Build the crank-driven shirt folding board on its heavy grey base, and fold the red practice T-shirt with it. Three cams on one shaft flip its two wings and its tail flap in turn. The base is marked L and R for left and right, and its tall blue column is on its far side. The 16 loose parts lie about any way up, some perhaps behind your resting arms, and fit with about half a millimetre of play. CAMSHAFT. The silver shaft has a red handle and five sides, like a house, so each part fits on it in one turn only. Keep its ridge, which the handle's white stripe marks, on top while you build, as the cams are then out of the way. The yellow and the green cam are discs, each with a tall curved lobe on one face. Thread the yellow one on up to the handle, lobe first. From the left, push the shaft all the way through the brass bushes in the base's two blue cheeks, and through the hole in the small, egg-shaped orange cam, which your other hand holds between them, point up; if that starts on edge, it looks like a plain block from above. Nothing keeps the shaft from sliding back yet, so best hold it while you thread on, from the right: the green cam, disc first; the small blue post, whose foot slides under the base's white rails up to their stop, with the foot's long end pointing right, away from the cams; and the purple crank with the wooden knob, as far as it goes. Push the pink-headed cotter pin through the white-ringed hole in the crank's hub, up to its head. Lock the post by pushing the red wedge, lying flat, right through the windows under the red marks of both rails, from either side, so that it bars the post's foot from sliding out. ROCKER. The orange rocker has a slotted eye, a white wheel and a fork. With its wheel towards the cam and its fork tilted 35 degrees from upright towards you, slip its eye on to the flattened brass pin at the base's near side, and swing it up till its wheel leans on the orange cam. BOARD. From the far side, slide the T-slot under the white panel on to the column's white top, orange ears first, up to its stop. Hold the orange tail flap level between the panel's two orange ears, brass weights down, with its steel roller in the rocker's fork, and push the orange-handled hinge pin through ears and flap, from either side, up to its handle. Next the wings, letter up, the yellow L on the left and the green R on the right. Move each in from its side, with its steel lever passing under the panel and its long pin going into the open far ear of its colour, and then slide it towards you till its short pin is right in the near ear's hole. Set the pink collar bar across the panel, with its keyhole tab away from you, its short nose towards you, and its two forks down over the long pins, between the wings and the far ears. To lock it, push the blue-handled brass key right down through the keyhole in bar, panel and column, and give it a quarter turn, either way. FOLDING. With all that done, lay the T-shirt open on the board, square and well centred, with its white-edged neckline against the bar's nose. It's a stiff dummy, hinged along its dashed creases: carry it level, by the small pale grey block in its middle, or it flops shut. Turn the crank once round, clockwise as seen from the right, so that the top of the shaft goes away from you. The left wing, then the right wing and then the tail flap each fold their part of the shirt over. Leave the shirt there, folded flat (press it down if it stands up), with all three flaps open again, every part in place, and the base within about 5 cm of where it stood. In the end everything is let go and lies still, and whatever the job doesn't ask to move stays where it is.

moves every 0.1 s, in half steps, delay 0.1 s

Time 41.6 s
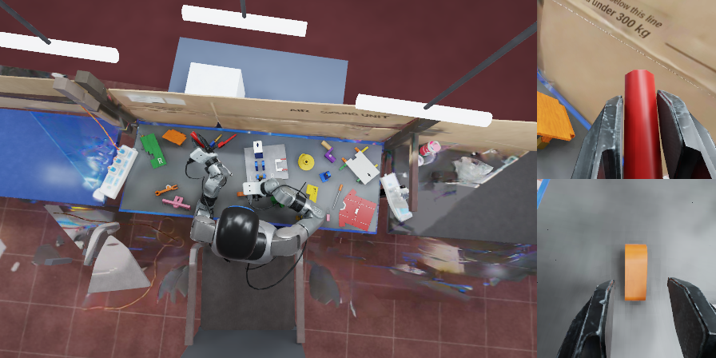C582 R474806282429570492489500599032e542775258 L431768334450491586581460543019e432793259

L605394461564544487490e482488518
L595408450558544486490e483488516
L580426446549542483490e485488515
L565442446540538482490e486490513
L549456452532534484490e489490509
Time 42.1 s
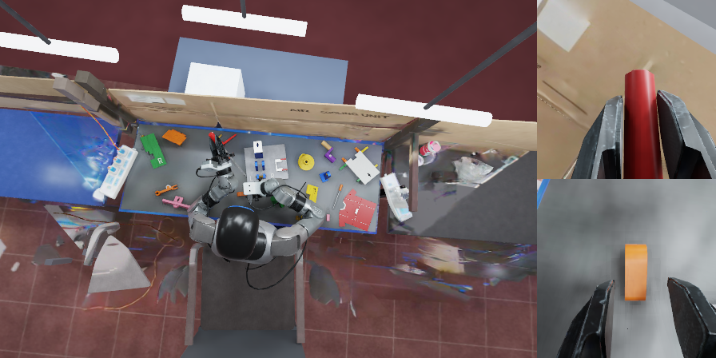C582 R474806282429570492489500599032e542775258 L452749325477459588582443495019e428791263

L534470462524524488490e492494506
L517480476515514492490e494496505
L506488487509506496490e499498504
L497492495
L496494499
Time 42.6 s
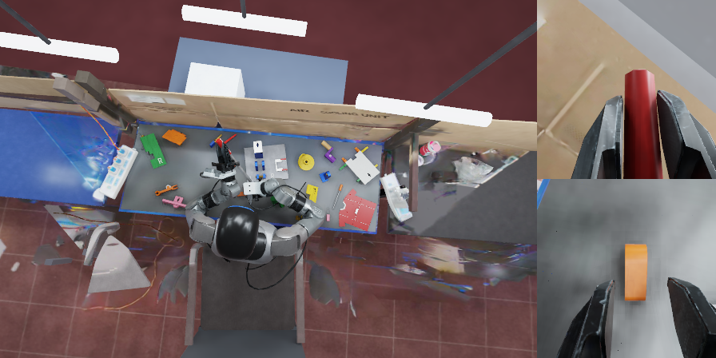C582 R474806282429570492489500599032e542775258 L457745320485451586577440479019e427789264

L496496501
L496496501
L496496501
L496496501
L496496501
L496496501
L496496501
L496496501
L496496501
hold
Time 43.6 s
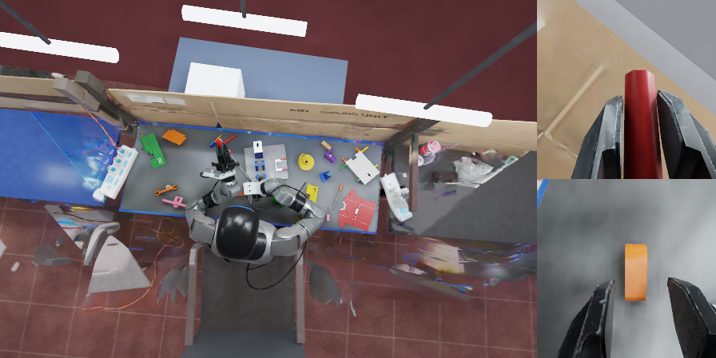C582 R474806282429570492489500599032e543774258 L456745320485450585577440479019e427789264

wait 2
R535474500487500501500
R570446502477500502500
R590430507467506507500
R582426511464510517500
R572436519463518521500
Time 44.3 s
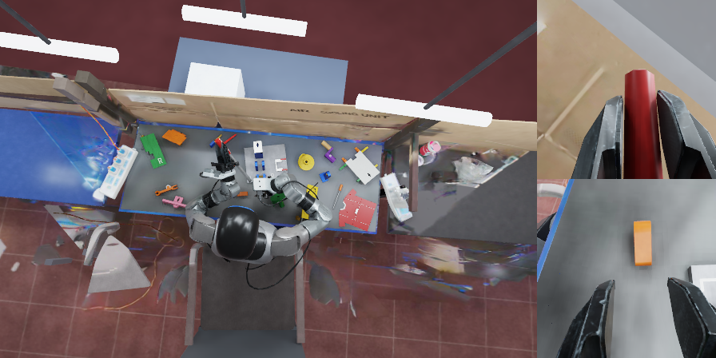C582 R489795283426565481492519598032e549769256 L456745320484450585577440479019e427789264

R560442522466522524500
R546450522469524529500
R539456524472526532500
R531462523476524533500
R526466526478524533500e508494488
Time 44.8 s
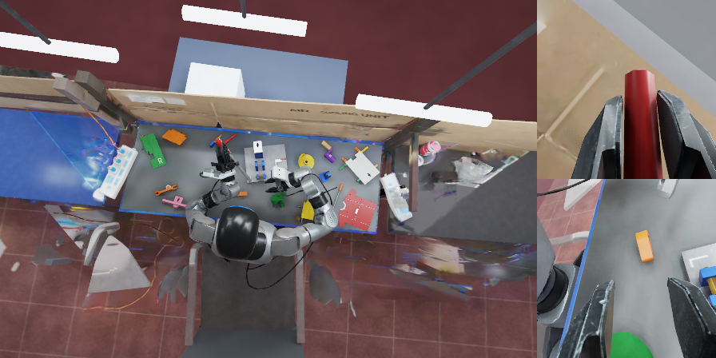C582 R497787287413546482500537593032e552767253 L456745320484450585577440479019e427789264

R518468526481522536500e505498489
R510472524482522541500
R502476523482520541500
R499474525484518541500
R495476526484516541500
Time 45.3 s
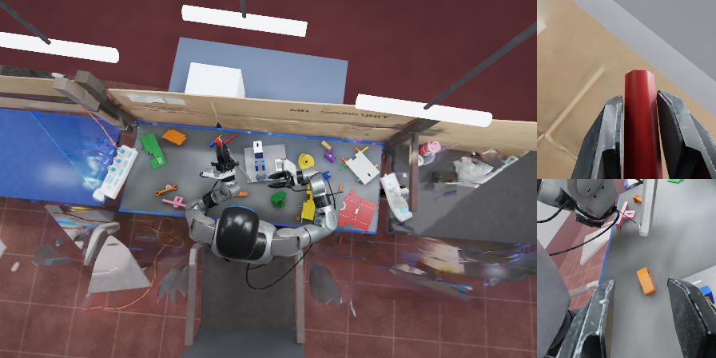C582 R497781292401514491499550586032e550771251 L456745320484450585577440479019e427789264

R490480522484516541500
R481484522484514541500
R479486523484512541500
R471488523484510541500
R467492522483508539500e471524508
